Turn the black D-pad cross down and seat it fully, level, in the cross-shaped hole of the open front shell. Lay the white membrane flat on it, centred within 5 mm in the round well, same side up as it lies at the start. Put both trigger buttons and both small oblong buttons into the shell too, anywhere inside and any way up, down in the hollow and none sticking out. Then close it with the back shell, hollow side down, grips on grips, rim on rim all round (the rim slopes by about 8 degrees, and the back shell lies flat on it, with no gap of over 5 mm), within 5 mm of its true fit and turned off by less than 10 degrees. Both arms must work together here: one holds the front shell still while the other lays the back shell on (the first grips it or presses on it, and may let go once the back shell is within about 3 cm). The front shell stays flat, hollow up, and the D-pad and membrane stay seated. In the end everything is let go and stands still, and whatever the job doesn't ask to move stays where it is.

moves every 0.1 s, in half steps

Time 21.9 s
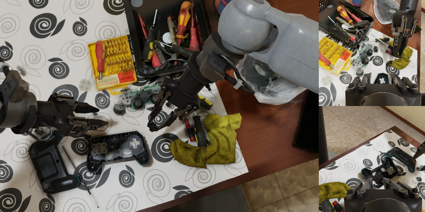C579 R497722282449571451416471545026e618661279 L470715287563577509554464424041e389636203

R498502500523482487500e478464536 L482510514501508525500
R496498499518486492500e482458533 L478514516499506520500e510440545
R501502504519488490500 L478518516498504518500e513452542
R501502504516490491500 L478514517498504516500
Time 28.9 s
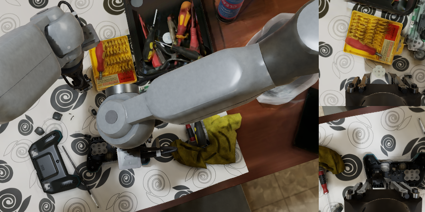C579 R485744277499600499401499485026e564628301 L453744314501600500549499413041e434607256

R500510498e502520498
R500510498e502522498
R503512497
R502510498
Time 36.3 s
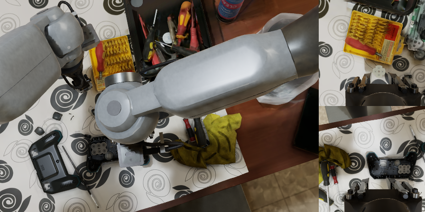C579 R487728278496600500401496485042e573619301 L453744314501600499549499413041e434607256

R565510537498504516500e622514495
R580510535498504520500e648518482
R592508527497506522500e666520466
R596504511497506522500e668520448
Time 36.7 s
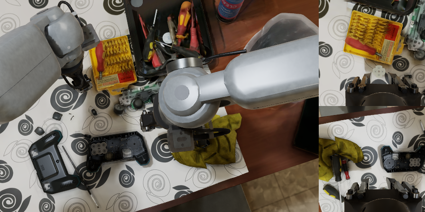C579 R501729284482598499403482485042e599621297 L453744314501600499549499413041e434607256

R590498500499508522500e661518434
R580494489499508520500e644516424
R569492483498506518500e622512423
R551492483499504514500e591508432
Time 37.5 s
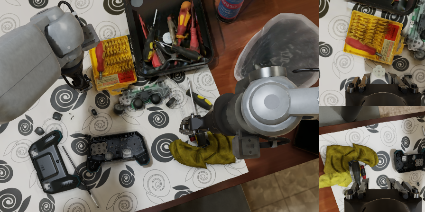C579 R517726281466594500407466489042e630624280 L453744314501600499549499413041e434607256

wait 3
L498510500
L496520499
L496520499
L496516499
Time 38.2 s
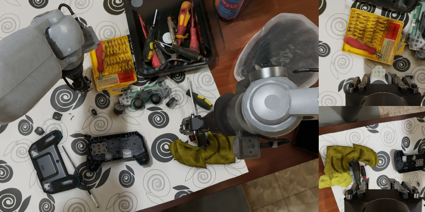C579 R517726281466594500407466489042e630625280 L453747314501600499549499413041e434609257

L496514501
L498514500
L498510500
L498508500
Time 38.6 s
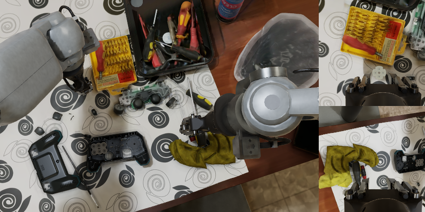C579 R517726281466594500407466489042e630625280 L453749314501600499549499413041e434610257

L498510502
L498512502
L498510500
L498506500502500502495
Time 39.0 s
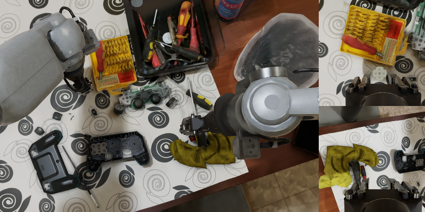C579 R517726281466594500407466489042e630625280 L452751314501600499549499413041e434612257

L498504500502500502495
L500504500500500500495
L498504500500500500492
L498504500500500500492
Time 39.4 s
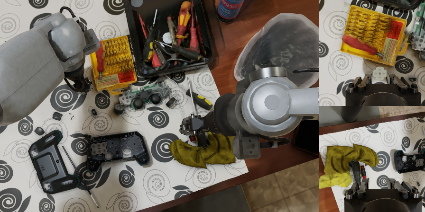C579 R517726281466594500407466489042e630625280 L452751314500600500550499413034e434612258

L498504498500500500492
L498504498500500500492
L498504498500500500492
L498504498500500500495
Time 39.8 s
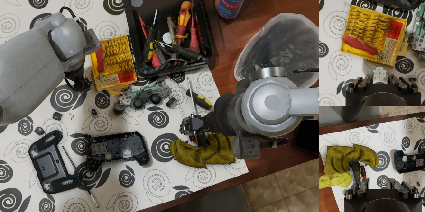C579 R517726281466594500407466489042e630625280 L452751314500600500550500413030e434612258

L498504498500500500495
L498504498500500500506
hold
L498504498
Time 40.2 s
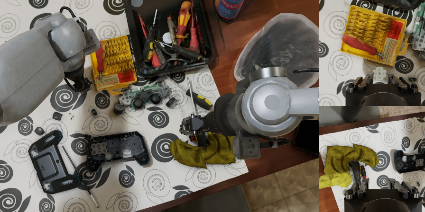C579 R517726281466594500407466489042e630625280 L452751314500600500550500413030e434611257

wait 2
L498504498
L498504498
L498504498
hold
L498504498
L498504498
L498504498
hold
L498494498
L498484498
L504448493500502500500
L509418488
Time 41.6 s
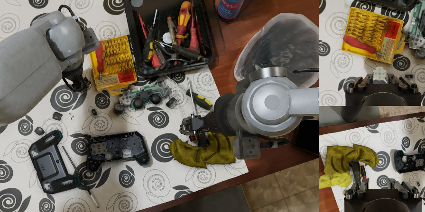C579 R517726281466594500407466489042e630625280 L452745313500600500549500413030e433607256

L531440472500510500500
L550478452500518500500
L552500442498518500500e492486492
L551498446498516498500e492488492
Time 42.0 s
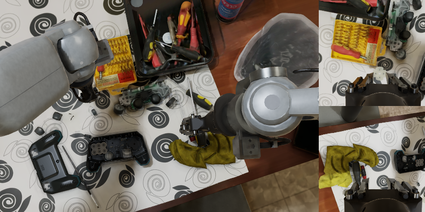C579 R517726281466594500407466489042e630625280 L460740305499600500540501408030e433600254

L553496446498516498500
L551496448498516498500
L551498448498518500500
L549498447500518500500
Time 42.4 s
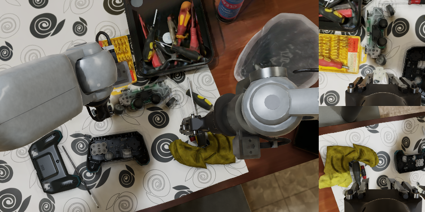C579 R517726281466594500407466489042e630625280 L468740297500600500531500405030e433597254

L548498451500516500500
L530498468498510500500
L524496477498508500500
L523496479500508498500
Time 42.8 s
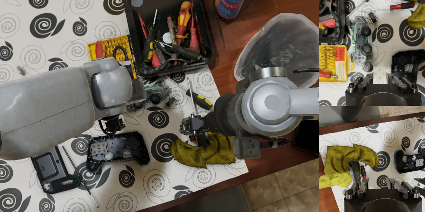C579 R517726281466594500407466489042e630625280 L475740289500600500522500402030e435596254

L526496475500510498500
L521498478500508500500
L518498486
L513498487500504500500
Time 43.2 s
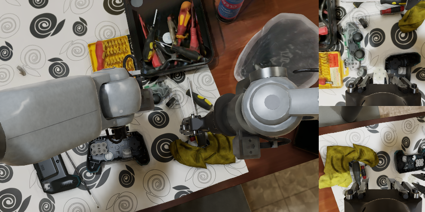C579 R517726281466594500407466489042e630625280 L479740286500600500518500402030e436595254

L511498488e512490503
L510496490498504500500e514488503
L508498492
L506498491500504500500
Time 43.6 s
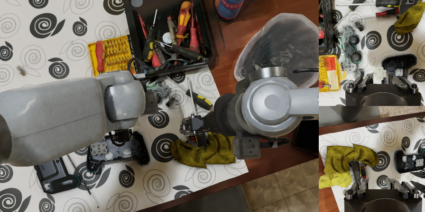C579 R517726281466594500407466489042e630625280 L481740284500600500516500401030e437595255

L509498490
L506498493
L505498497
hold
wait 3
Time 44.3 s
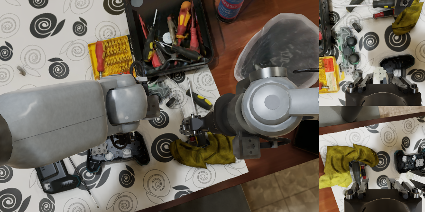C579 R517726281466594500407466489042e630625280 L481740283500600500515500401030e438595255

hold
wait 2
L508508483
L515514471
L516516465
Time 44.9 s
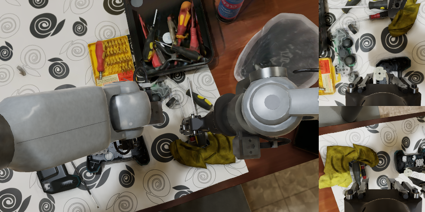C579 R517726281466594500407466489042e630625280 L483741280500600500515500401030e438596255

L512516476
L508518481
L507518485
L507514487
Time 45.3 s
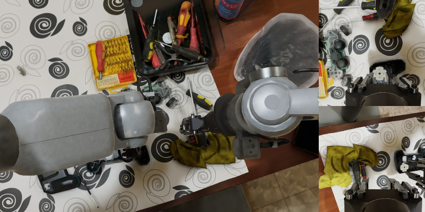C579 R517726281466594500407466489042e630625280 L485744277500600500515500401030e438598256

L504512493e511502507
L501512496e513502507
L496514501
L495514503
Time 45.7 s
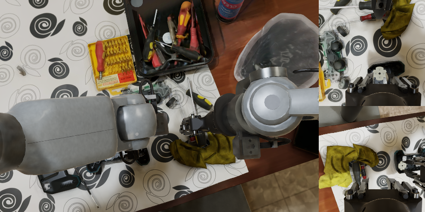C579 R517726281466594500407466489042e630625280 L485746276500600500514500401030e439599257

L498514502
L498510502
L498506502
L496504501
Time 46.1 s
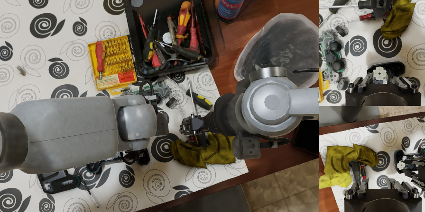C579 R517726281466594500407466489042e630625280 L485747276500600500515500401030e439600257

L496504501
L498504502
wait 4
L500502500500500500508
L500504500
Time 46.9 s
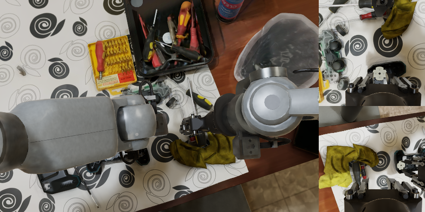C579 R517726281466594500407466489042e630625280 L485748276500600500515500401031e439601258

L498502500500500500514
L498500500500500500505
L500500500
hold
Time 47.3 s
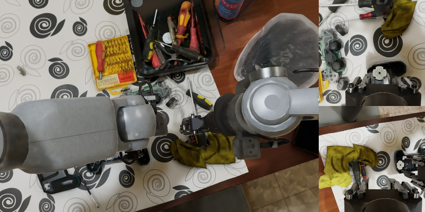C579 R517726281466594500407466489042e630625280 L485748276500600500515500401036e439601258

hold
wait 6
L500488500
L500476500
L480456508500506500500
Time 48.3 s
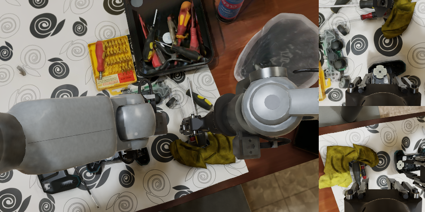C579 R517726281466594500407466489042e630625280 L484745276500600500514500401036e439598257

L460444514500512500500
L437464523500516500500
L432490521500518500500
L430500521500516502500e461500481
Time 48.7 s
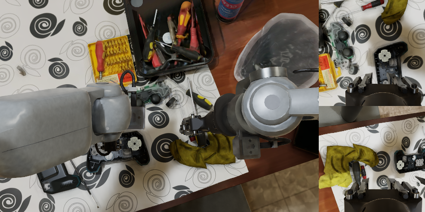C579 R517726281466594500407466489042e630625280 L473739280500600500501500400036e436591252

L431500525500516502500e453508479
L435502526500518498500
L435502522500516500500
L429500523500516502500
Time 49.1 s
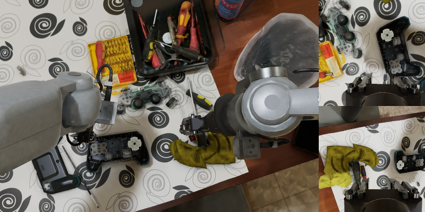C579 R517726281466594500407466489042e630625280 L461740285501600499487499401036e429591249

L428500527502518500500e452514475
L429500525502516502500e445520471
L439502523500514500500
L445500525500518498500
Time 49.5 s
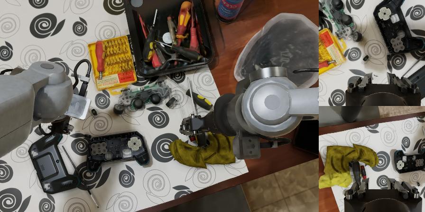C579 R517726281466594500407466489042e630625280 L448740289500600500474500403036e422594245

L440500521500514500500
L454500514500508502500e478512487
L471510512500506502500e479522491
L486522507
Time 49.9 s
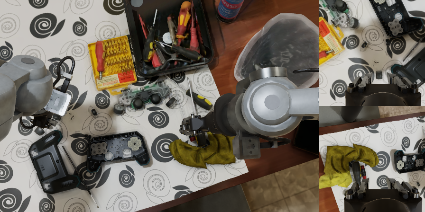C579 R517726281466594500407466489042e630625280 L439741292499600500468499405036e419596243

L488522506500502498500
L488518506500502500500
L487514501500502500500
L492512500
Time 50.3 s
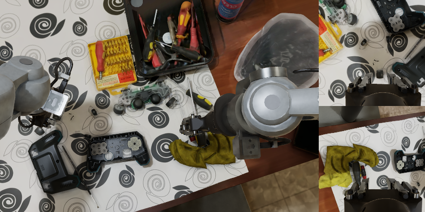C579 R517726281466594500407466489042e630625280 L438745293500600500466500406036e418599244

L491510502
L491510502500502500500
L491510502
L492510500
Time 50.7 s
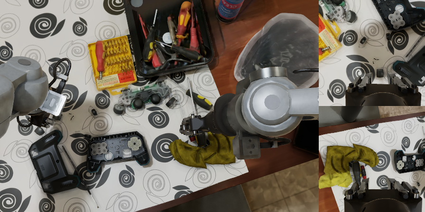C579 R517726281466594500407466489042e630625280 L437747293500600500465500406036e418600244

L494508499e491512496
L496504499e491510496
hold
hold
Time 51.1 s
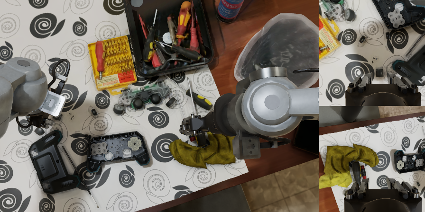C579 R517726281466594500407466489042e630625280 L436747293500600500465500406036e417602244

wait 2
L498506502500502502500
L498510502
L498512500
L498512500
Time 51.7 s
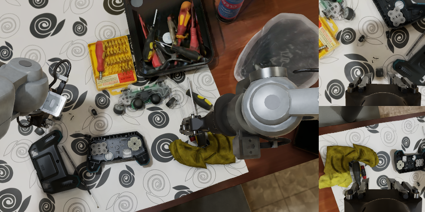C579 R517726281466594500407466489042e630625280 L436749293500600500465500406036e417603245

L500512500
L500512500
L498510500
L498504500500500500494e493508496
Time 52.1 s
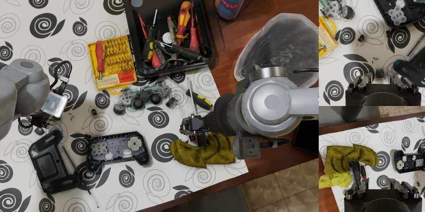C579 R517726281466594500407466489042e630625280 L436751293500600500465500407035e417604245

L500502500500500500494e493506496
L500502500500500500488
L500502500500500500488
L502502500500500498488
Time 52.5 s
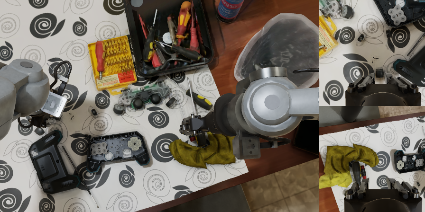C579 R517726281466594500407466489042e630625280 L435751294500600500465500406022e416605245

L502502500500500500488
L500502500500500500489
L500500500500500500490
L500500498500500500494
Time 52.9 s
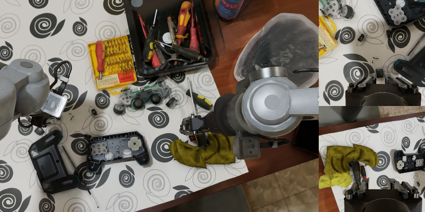C579 R517726281466594500407466489042e630625280 L435751294500600500465500406018e416605245

L500500498500500500494
L500500500500500500494
L500500500500500500504
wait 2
L500484498
L500470500
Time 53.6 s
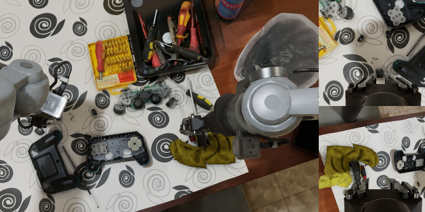C579 R517726281466594500407466489042e630625280 L436750293500600500465500407018e416604244

L515442495500494500500
L533424489500488500500
L555448482500484498500
L567480474500480498500e492500492
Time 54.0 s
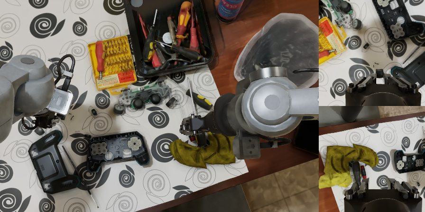C579 R517726281466594500407466489042e630625280 L441739292500600500473500404018e416597241

L572498465500480500500e492514498
L550498477498488498500
L550498479498488498500
L559498476500480500500
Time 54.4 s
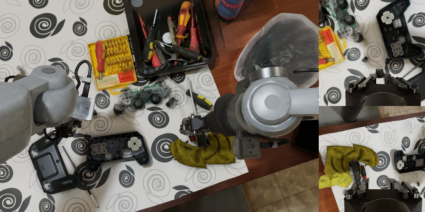C579 R517726281466594500407466489042e630625280 L453739286499600500488500401018e415599241

L577498468500480500500
L550498479498488500500
L550498480498488498500
L556498478500480500500e522498519
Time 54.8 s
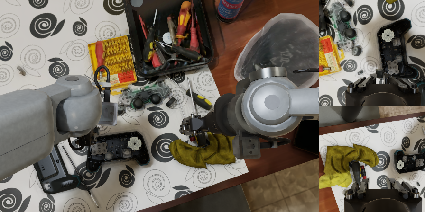C579 R517726281466594500407466489042e630625280 L464739281500600500501500400018e416601243

L573498469500480498500e531496526
L544496479500490500500
L532508485500492500500
L532520487500490500500e528508523
